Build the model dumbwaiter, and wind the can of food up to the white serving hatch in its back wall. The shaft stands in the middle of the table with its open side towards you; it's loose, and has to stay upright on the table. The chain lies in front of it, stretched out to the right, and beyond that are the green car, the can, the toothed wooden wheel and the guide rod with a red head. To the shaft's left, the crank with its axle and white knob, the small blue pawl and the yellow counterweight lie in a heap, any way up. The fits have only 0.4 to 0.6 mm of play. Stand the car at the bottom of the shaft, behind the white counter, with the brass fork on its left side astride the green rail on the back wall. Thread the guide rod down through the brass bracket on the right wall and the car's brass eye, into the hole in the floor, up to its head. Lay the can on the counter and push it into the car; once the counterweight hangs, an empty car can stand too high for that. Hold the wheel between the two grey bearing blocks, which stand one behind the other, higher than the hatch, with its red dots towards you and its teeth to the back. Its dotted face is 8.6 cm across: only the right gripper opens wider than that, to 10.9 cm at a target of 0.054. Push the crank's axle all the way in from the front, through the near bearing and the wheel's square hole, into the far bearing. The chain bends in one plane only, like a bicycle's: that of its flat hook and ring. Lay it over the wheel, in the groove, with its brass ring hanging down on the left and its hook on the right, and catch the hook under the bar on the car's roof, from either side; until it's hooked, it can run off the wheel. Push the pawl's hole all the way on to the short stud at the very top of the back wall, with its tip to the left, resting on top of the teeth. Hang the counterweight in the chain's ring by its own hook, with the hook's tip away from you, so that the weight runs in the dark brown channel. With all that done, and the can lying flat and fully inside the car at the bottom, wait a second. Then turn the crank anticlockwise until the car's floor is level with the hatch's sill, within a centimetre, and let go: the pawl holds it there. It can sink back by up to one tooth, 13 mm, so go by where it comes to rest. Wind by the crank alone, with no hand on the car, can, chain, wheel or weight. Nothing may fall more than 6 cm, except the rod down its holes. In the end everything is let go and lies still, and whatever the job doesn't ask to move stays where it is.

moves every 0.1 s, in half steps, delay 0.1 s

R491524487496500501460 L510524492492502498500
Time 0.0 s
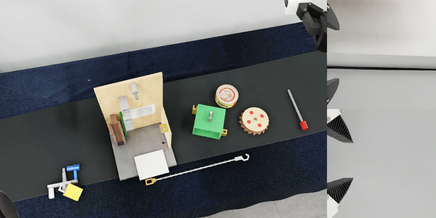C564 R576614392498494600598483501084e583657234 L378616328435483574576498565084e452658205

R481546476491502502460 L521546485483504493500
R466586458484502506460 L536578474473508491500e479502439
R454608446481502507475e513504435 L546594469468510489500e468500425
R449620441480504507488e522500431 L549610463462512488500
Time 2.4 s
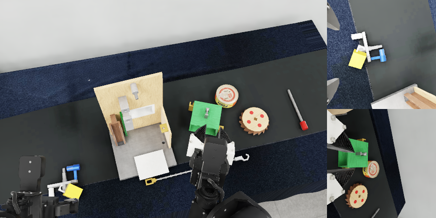C564 R535728341517557580598500479038e571659209 L428730289500593537600500499084e427652191

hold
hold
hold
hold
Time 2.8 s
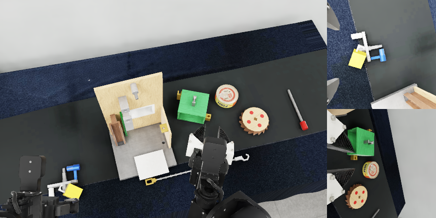C564 R534727341517557580598500479038e571659209 L428730288500593537600500499084e427651191

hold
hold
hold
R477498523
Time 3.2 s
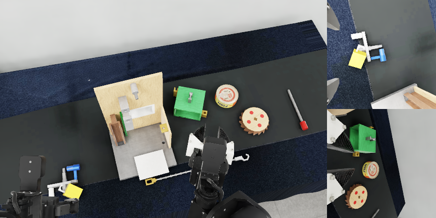C564 R534727341517557580598500479038e571659211 L428730288500593537600500499084e427651191

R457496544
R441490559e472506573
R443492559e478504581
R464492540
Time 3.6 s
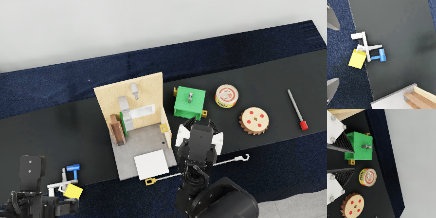C564 R525727350517558580598500479038e566660219 L428730289500593537600500499084e427651191

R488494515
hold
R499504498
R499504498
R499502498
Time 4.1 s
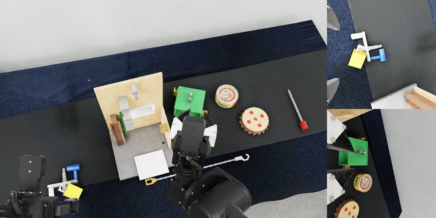C564 R524726353517557580598500479038e565660224 L428730289500593537600500499084e427651191

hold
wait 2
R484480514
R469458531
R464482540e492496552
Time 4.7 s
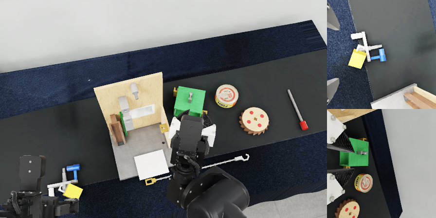C564 R522725353517558580598499479038e564660226 L428730289500593537600500499084e427651191

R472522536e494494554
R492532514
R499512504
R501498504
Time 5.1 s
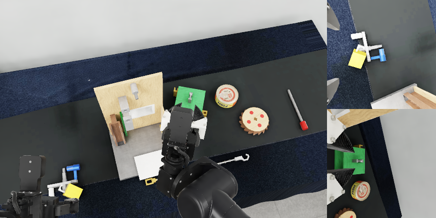C564 R517726358517557580598500479038e562659233 L428730289500593537600500499084e427651191

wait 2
R506512518500490500491
R512522532500482500491
R523530537499482498493
R525536531497486497500e550490544
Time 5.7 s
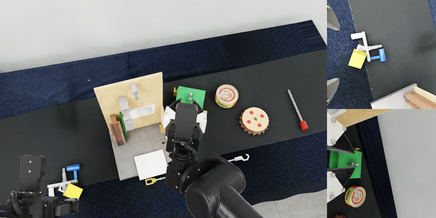C564 R517726364510556582599502487031e566658236 L428730289500593537600500499084e427651191

R500500500500500500500
R500500500500500500500
R452502493499490510500
R493504502
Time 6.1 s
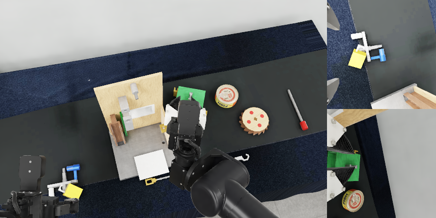C564 R514727365504556583599505491030e570658239 L428730289500593537600500499084e427651191

R502498492
R503498490
R502500494e493504488
R503506497e490502489
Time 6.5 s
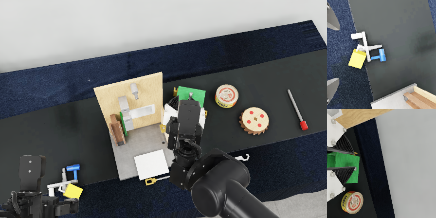C564 R514726365504556583600505491030e570658239 L428730289500593537600500499084e427651191

R501504496
R501502496
R501502496498500499470
R501502498500500500470
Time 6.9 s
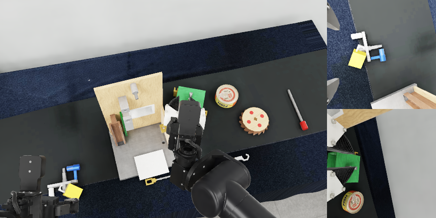C564 R514727364504557582600505491023e569658238 L428730289500593537600500499084e427651191

R500500500500500500478
R501502498500500500494
hold
hold
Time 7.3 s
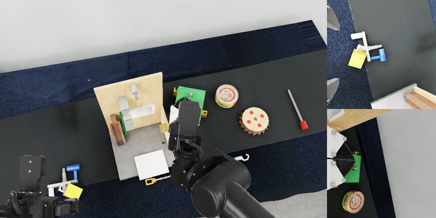C564 R515727364504556582600505491000e569658238 L428730289500593537600500499084e427651191

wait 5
R514502502488502497528
R528504505474506495528
R532496521476506496523
R527494530482504497511e514480564
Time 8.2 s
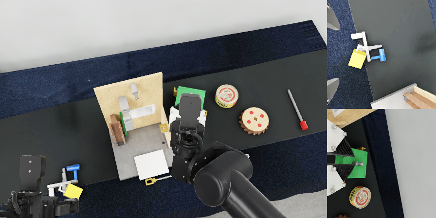C564 R518730363508566575599501489020e569657241 L428730289500593537600500499084e427651191

R514510526490502499500e514480557
R511514530
R502514515
R501514511
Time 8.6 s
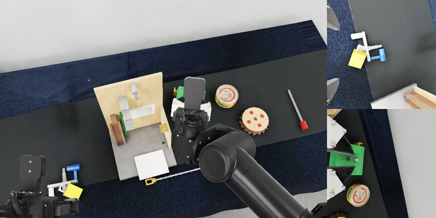C564 R521732367509571570599500487026e570654250 L428730289500593537600500499084e427651191

R496510514e504488526
R499510512e507488529
R505508514
R503504511
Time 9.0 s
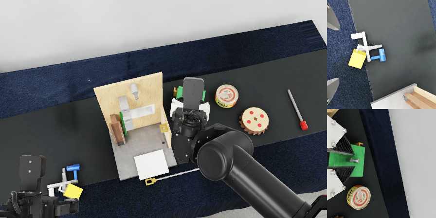C564 R520735369509571570599500487026e570653253 L428730289500593537600500499084e427651191

R501504511
R499506512
R499504510e505488522
R500500506e507490520
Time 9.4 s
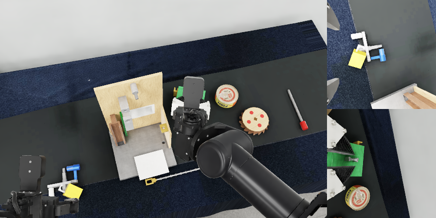C564 R520737370508571570599501487026e570652255 L428730289500593537600500499084e427651191

R504496507
R503498503
R503498503
hold
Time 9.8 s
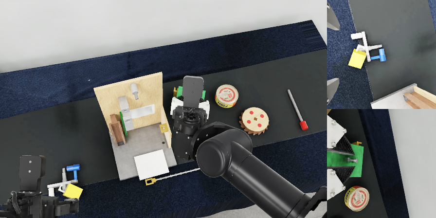C564 R520736371509571570599500488027e570651256 L428730289500593537600500499084e427651191

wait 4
R500500506500504500500
R499500512500506500500
R494500509
R495498503
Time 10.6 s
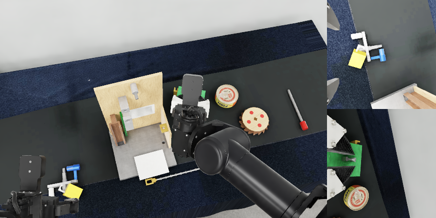C564 R521736373511571570599500485027e569651257 L428730289500593537600500499084e427651191

hold
hold
hold
R498500499499500502473
R498500499499500502473
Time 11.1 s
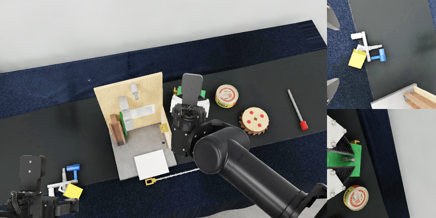C564 R521736373511571570599500485020e568651257 L428730289500593537600500499084e427651191

R498500499500500500480
R499502498500500500490
R501502498500500500490
R500502500500500500490
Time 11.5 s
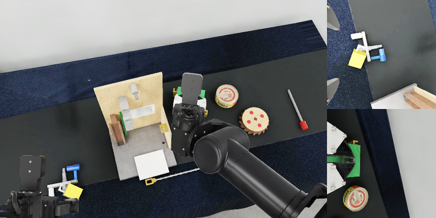C564 R520736373511571570599500485011e569651257 L428730289500593537600500499084e426651191

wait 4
R505488497 L505498503505504497500
R510474494 L509496506511510497500
R518458470500496500490 L510498503511510497500
R524450448502492501490 L513502499509510496500
R524468409502486501490 L516498502514514493500
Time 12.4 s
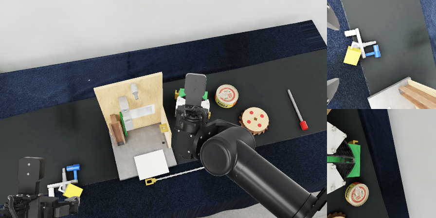C564 R523730366509571570599500488011e578652252 L431728291506589545600497492084e422649187

R520486377499480502490e608502427 L516498502516516494500
R519496360498478499490 L518498503518518494500
R520494363498478499490 L523498506523520492500
R507492365500478500490 L520500501523520492500
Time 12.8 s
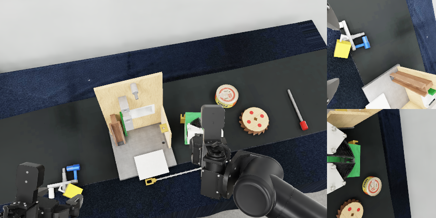C564 R527728340498572569600500502011e597651239 L435726295518580558597494478084e418645181

R499492365502476501490 L521502499521520491500
R454494378499476502490 L520500503522518494500
R420494396500478500490e493510455 L518500503524518494500
R381488442501482502490e445534475 L520502501525518492500
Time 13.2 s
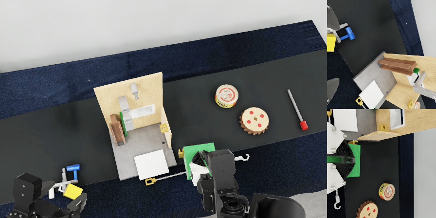C564 R521728317488571569598498519011e605649229 L440723297532566568592494462084e416643177

R363490470501488504490 L518504503522518494500
R367490504503492503490 L518504503520516493500
R374492522503492503490 L514500508520512495500
R415500546501494502490 L511500507516510496500
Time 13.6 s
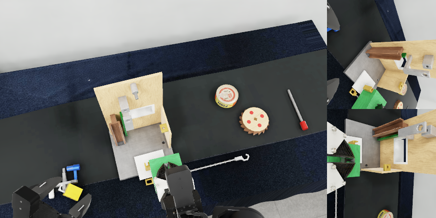C564 R495729313482572567596500526011e591655230 L443722298544552573587497451084e418644178

R452504564 L511500505514510495500
R483504564 L509500506513508497500
R489502551 L509500506513508497500
R491498527 L505502503507504498500
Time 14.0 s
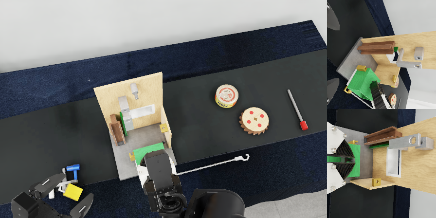C564 R489731323480571567596500528011e582657235 L446721299551543575583500444084e421647181

R496496514 L498504499
R498496506 L500502500
R499496504
R499496504
R499496504
R499496504
R499496504
R499496502
R499496502
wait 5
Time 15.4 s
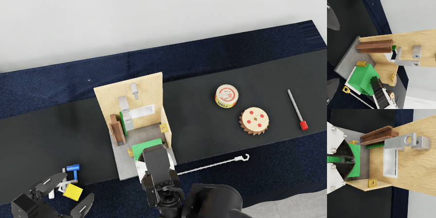C564 R488731324480571568596500527011e581657236 L446722300551542575583500444084e421647182

hold
R499496510
R497494520
R495494528
R493496527
R491500525
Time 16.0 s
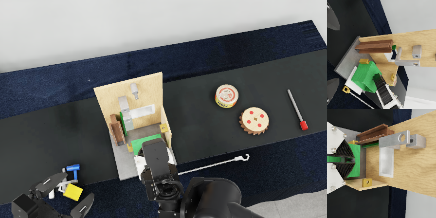C564 R487729328481571568596500527011e580657239 L446722300551542575583500444084e421647182

R492500521
R495502517
R497502510e501494519
R498502508e503494521
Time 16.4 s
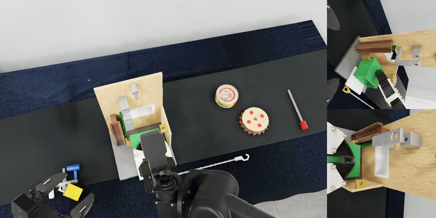C564 R486729332480571568596501527011e578656242 L446722300551542575583500444084e421647182

R497502512
R498502514
R498502514
R496502507
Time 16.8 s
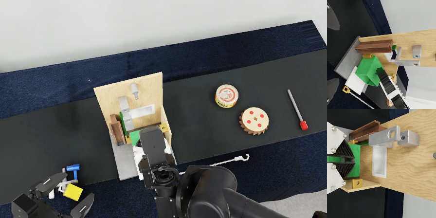C564 R486729334481571568596500527011e578656244 L446722300551542575583500444084e421647182

hold
hold
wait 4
R495502505
R491502510
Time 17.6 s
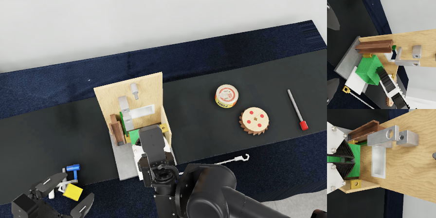C564 R485730335481571567596500527011e577656245 L446722300551542575583500444084e421647182

R493500513
R496498514
R496498514
R497498512
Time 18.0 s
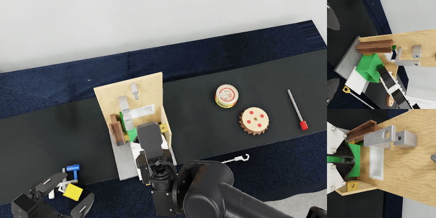C564 R484730337480571568596500527011e576655247 L446722300551542575583500444084e421647182

R497500510e501492519
R498500508e503492521
R497498510
R497500510
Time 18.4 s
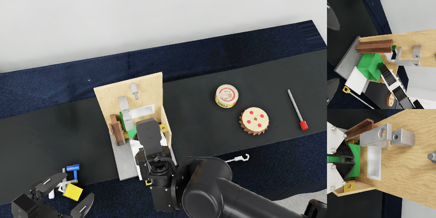C564 R484730339481571567596500527011e575654249 L446722300551542575583500444084e421647182

R496498507
hold
hold
hold
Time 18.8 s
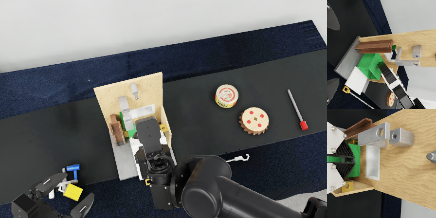C564 R484730340481571568596500527011e575654250 L446722300551542575583500444084e421647182

R497498503
R497498505
R497502505
R498506501
R498508499
R500508500
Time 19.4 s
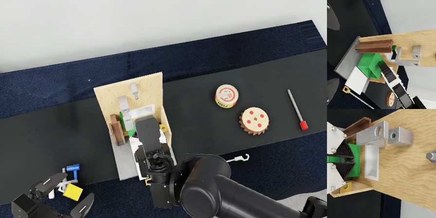C564 R483731341481571568596500527011e574654250 L446722300551542575583500444084e421647182

R501508498e503494511
R499508498e505494514
R498506499
hold
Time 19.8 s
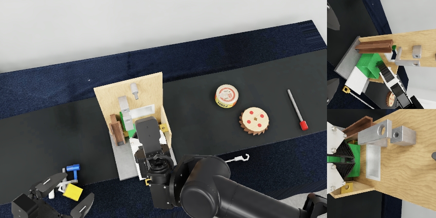C564 R483732341481571568596500527011e575653252 L446722300551542575583500444084e421647182

hold
hold
R501500498502500501517
R500500500502500501517
R501502498500500500515
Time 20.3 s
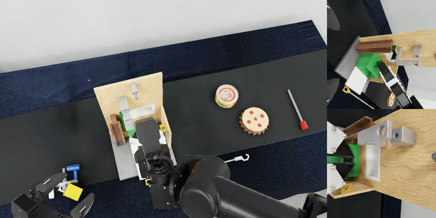C564 R483732341480570568596500527015e575653252 L446722300551542575583500444084e421647182

R505506495499500498508
R505506497
R502504499
hold
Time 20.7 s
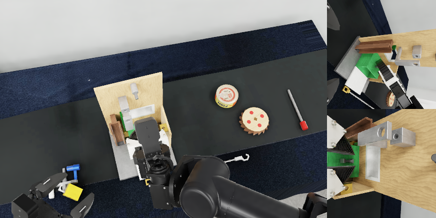C564 R483732341480571568596500527026e575653252 L446722300551542575583500444084e421647182

hold
R504490491
R507480481
R509468465
R514460456
R532466440
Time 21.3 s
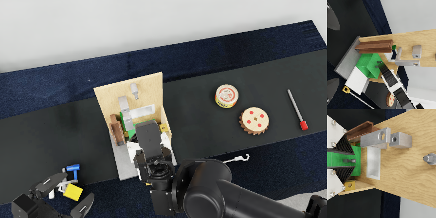C564 R485726335481570568596500527026e581653249 L446722300551542575583500444084e421647182

R552478427
R593502440
R618514459498502499500
R638518485
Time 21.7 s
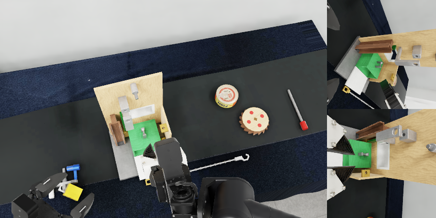C564 R501724324481570569596500527026e596650243 L446722300551542575583500444084e421647182

R635516497
R637516505499502498500
R639516508e587440469
R637516507499502498500e579436469
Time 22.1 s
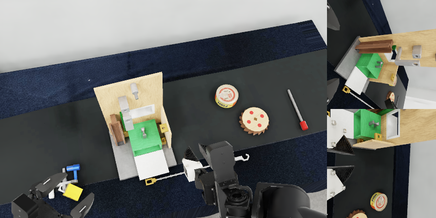C564 R524726325481571568597501526026e614641239 L446722300551542575583500444084e421647182

R641516506
R641516506499504498500
R641518506
R641520506497502497500
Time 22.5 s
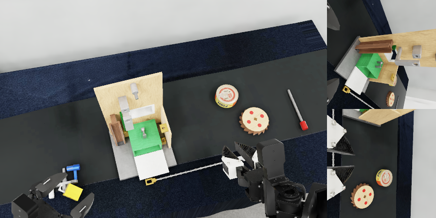C564 R553729327482571568597501524026e630625235 L446722300551542575583500444084e421647182

R641520506
R641518508499502496500e532436498
R642520504497504495500e523444500
R642520504497504495500
